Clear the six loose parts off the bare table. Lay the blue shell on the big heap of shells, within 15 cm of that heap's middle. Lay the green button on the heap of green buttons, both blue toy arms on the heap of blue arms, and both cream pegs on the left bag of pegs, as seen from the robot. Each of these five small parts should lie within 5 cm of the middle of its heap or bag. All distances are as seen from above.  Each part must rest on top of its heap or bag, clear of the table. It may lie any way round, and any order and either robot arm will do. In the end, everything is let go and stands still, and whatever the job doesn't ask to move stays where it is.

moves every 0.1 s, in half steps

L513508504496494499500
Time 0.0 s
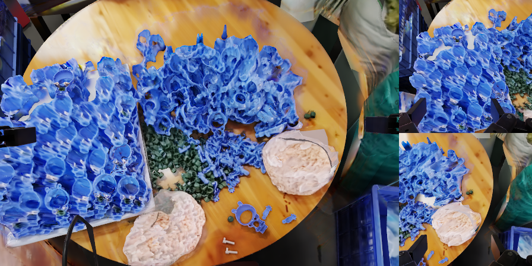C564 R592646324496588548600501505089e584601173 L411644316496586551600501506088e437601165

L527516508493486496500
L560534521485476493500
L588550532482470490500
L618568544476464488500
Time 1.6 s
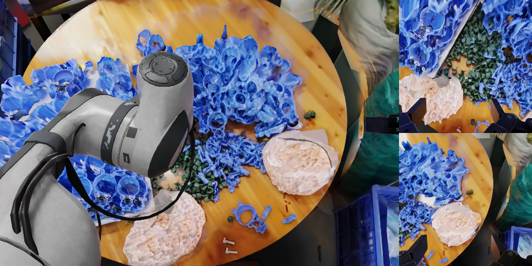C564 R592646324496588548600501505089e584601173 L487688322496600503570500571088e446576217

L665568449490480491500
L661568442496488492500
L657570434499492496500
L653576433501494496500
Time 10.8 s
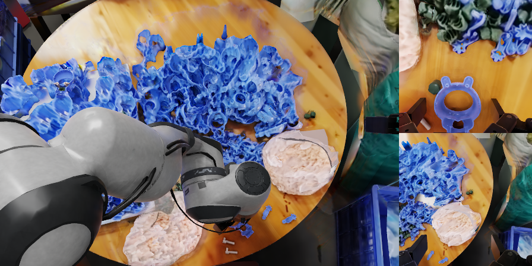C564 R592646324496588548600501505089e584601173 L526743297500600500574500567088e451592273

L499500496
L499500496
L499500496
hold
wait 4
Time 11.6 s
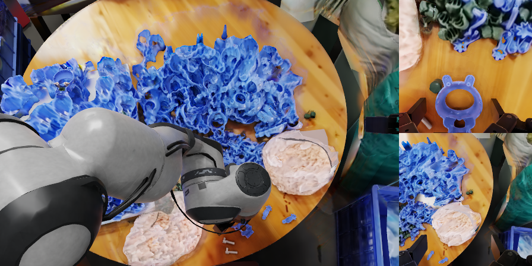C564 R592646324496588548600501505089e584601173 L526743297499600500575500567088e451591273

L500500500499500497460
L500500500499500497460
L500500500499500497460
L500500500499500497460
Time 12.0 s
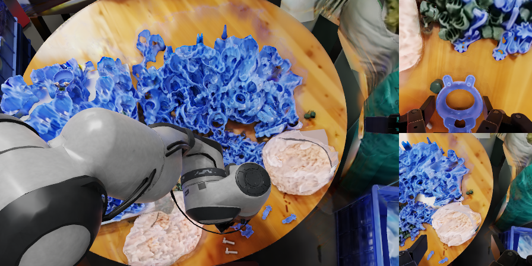C564 R592646324496588548600501505089e584601173 L525743297499600500575500567065e451591273

L500500500499500497460
L500500500499500497460
L502502501499500497460
L504500499501502498460
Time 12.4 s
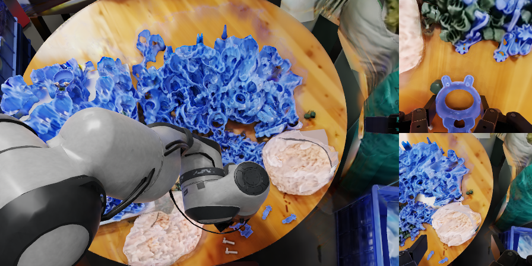C564 R592646324496588548600501505089e584601173 L525743297499600500574501567061e451591273

L504500499
L504500499
hold
hold
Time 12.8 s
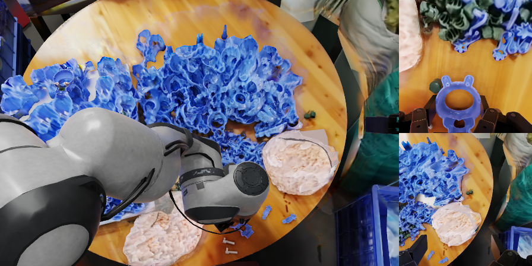C564 R592646324496588548600501505089e584601173 L525743297500600500575500566061e450591273

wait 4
L500486500
L502470501
L499442523
L494418546501504503490
L482408591503508505490
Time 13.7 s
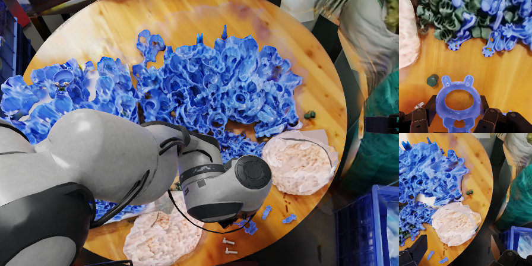C564 R592646324496588548600501505089e584601173 L527736300502600500576498565061e448589270

L478406629503512505490
L481414653503516505490
L486422663501520504490
L492430663499522504490
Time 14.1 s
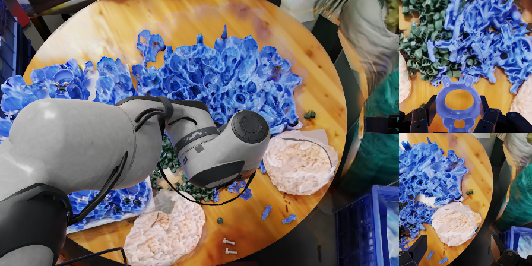C564 R592646324496588548600501505089e584601173 L524724319501600505581496559061e444586267

L499436661497524503490
L503444663496526501490
L504452665494526500490
L502458666492526499490
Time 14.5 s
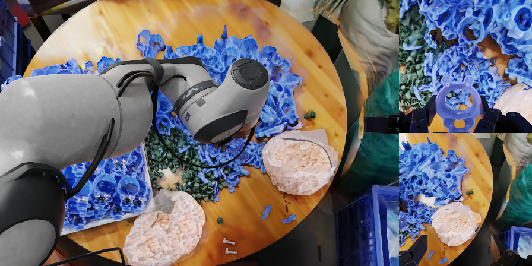C564 R592646324496588548600501505089e584601173 L523710346501600509589495545061e442589272

L501462670492526499490
L501468675492526499490
L502474679494526500490
L503488683493524502490
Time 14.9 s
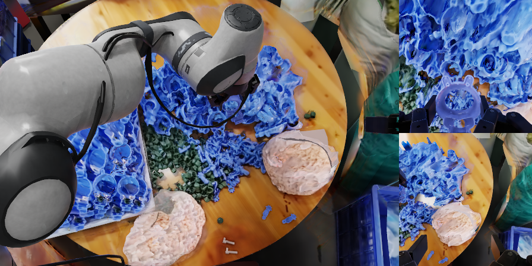C564 R592646324496588548600501505089e584601173 L522700371503599510594494532061e442596281

L504500686495524503490
L503518681495522503490
L501534675495518503490
L500554640493514502490
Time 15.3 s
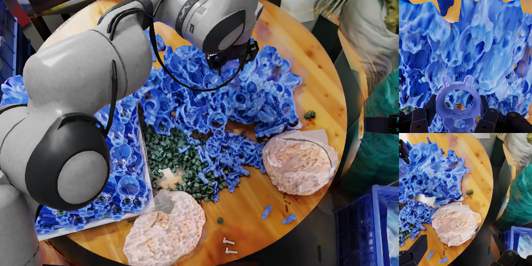C564 R592646324496588548600501505089e584601173 L522696395504599512598494520061e447610292

L499568611493512502490
L496574572493506502490
L494572544492502504490
L490562524494498505490
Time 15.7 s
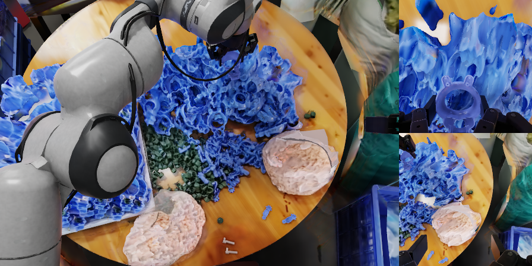C564 R592646324496588548600501505089e584601173 L524702405506599511599493515061e453624298

L487552515494498505490
L482540509494498506490
L481534507494498506490
L479530506494498506490
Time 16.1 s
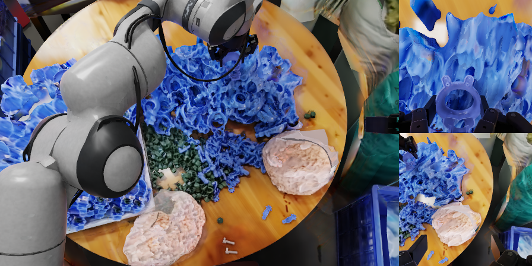C564 R592646324496588548600501505089e584601173 L524704406506599511599493515061e454626299

L480532504494498506490
L480532504494496506490
L480534502494496506490
L486530504497498503490
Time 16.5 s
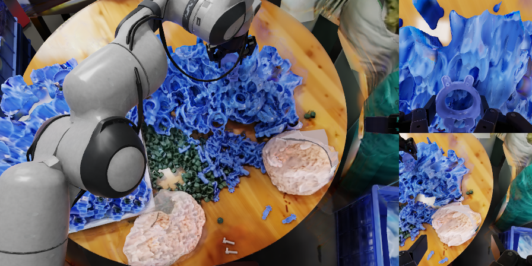C564 R592646324496588548600501505089e584601173 L523706406504600509599495516061e455628299

L492520506
L494506505
L494500506
L494500505
L494500505
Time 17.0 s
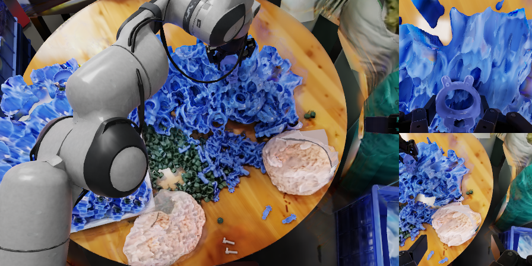C564 R592646324496588548600501505089e584601173 L523708406503600508599495516061e455630300

L494500505500498500514
L494500505500498500513
L494500505500498500513
L497500503500500500507
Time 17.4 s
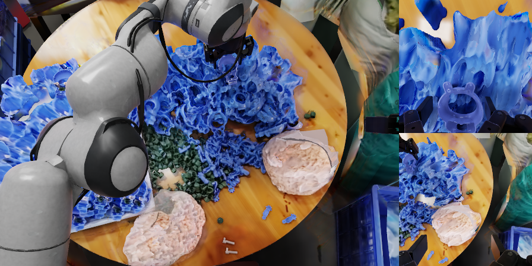C564 R592646324496588548600501505089e584601173 L521708407503600509598496517074e455630300

L505498497
L508494494
L509494492
L509494492
